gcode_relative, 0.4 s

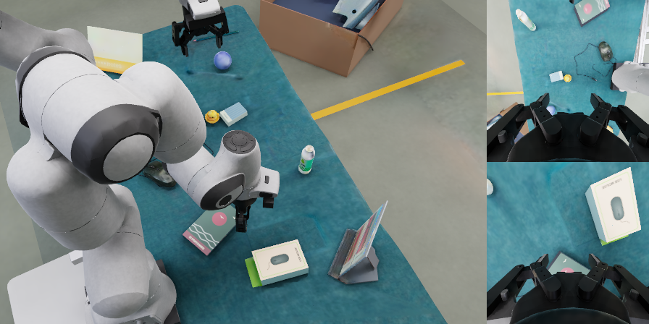R 305 -141 71, 3 -2 -100, -46 -89 0, 85. L 332 246 324, 1 0 -100, -100 0 -1, 85. Camera 113 -615 1080, 21 52 -83, 93 -36 0

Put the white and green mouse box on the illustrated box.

T1 G91 G1 X15.7 Y-50.7 Z-1.2 A-2.0 B-4.2 C7.1 S85.0
